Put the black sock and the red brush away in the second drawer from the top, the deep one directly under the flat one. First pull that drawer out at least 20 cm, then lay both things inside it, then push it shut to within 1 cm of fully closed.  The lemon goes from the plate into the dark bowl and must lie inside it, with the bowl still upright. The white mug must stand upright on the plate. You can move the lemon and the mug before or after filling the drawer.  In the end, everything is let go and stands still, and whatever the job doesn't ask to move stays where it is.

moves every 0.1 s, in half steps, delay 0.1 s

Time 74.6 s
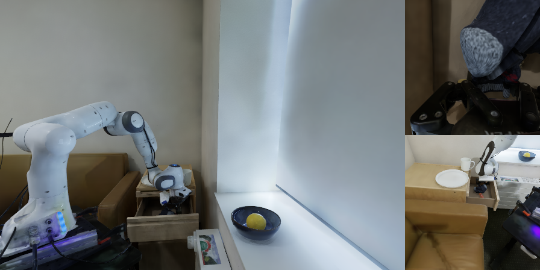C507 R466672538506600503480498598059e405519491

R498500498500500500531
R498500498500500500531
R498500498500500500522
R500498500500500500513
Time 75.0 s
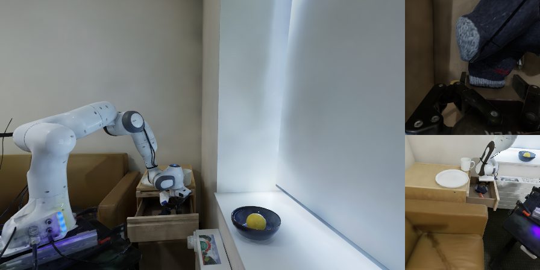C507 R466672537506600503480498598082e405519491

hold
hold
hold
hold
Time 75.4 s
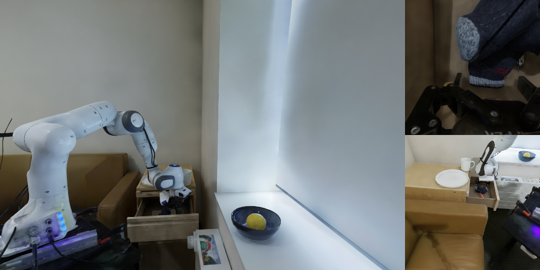C507 R466671537506600503480498598090e405518491

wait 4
R498474500
R496448500
R492400497
R488362495
R479330488505506511500
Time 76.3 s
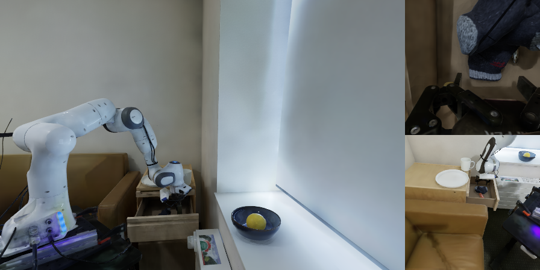C507 R467664538507600504481498598090e405512490

R470312483510512521500
R454338433515518528500
R443370390521522532500
R429424348525522535500
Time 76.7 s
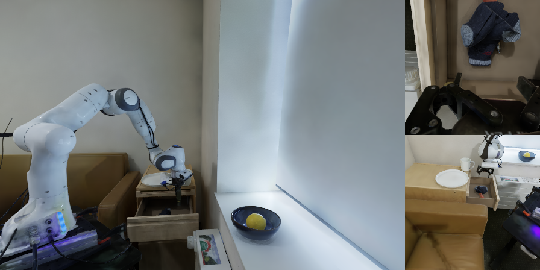C507 R465640535499600507488492599090e404492483

R423462327525520535500
R425482322525520533500
R431492326525520529500
R439522345529516527500
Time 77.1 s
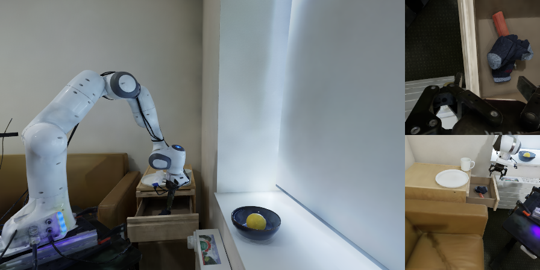C507 R455635509482596519503481598090e412477465

R443550364534512525500
R462596416546502525500
R480636462554492522500
R499658508549492515500
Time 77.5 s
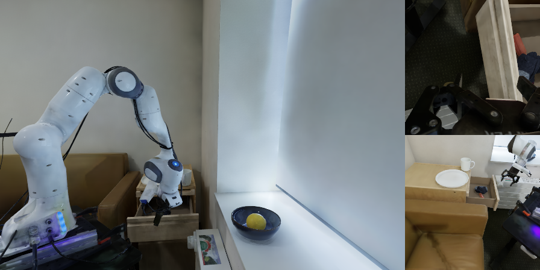C507 R445641486468588535512467594090e424479449

R512670537539494508500
R519648552526498503500
R521620554516500498500
R523580547511502495500
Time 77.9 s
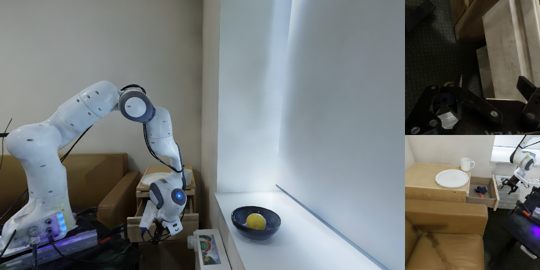C507 R442660486460578547511453588090e438497441

R527548535507504495500
R528530521505504492500
R527520515503504492500
R523518512503504494500
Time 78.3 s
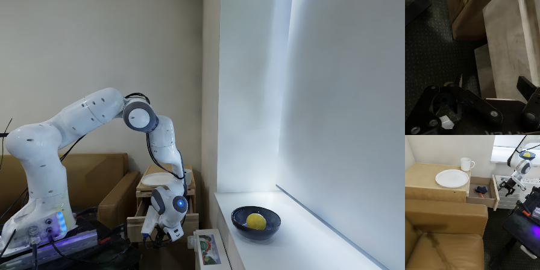C507 R442666489459577549511451586090e440505442

R519518512503504494500
R513520509
R508518505
R504514500
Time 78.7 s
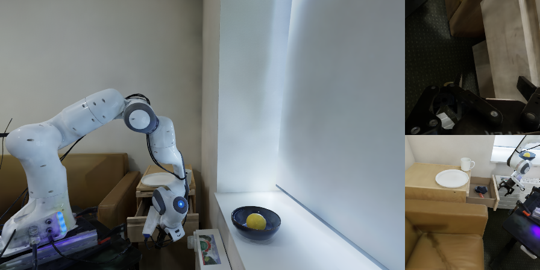C507 R444667491461577551511449585090e440506442

R504508498
R502502496
R502498496
R500496498
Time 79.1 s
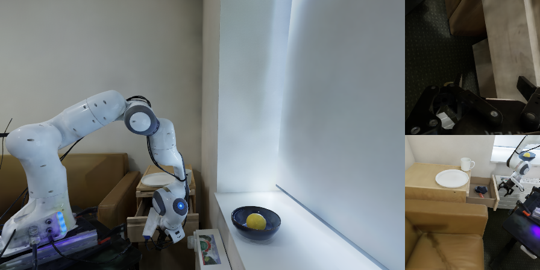C507 R445669491462577551511449585090e441507442

R500496498
R498496498
R498496498
R498496498
R498496500
R498496498
R498496498
R498496498
R498496498
R498496498
R498496498
R498496498
R498496500
hold
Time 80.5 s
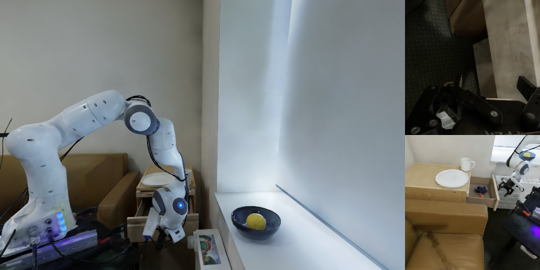C507 R445669491462578551511450586090e441507443

hold
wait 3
R498500516
R497500534
R495500550
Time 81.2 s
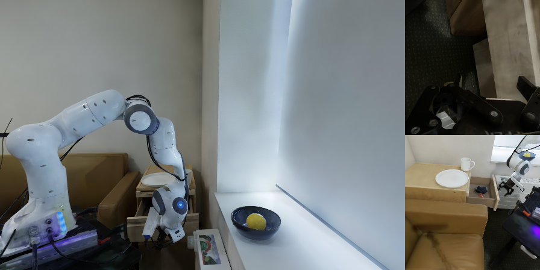C507 R445668491462578550511449586090e440507443

R496502560
R500504564
R501506568
R500506584
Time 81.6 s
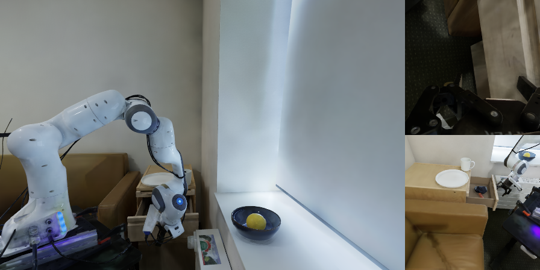C507 R443668497462578550509450586090e439507446

R498506598
R496508620
R494512638
R493514650
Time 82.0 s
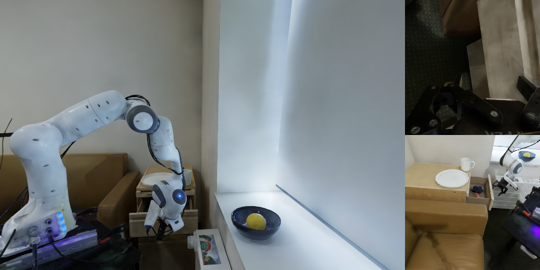C507 R442667508462578549509450586090e437507452

R492516656
R492516656
R492518656504506502500
R495518646504506502500
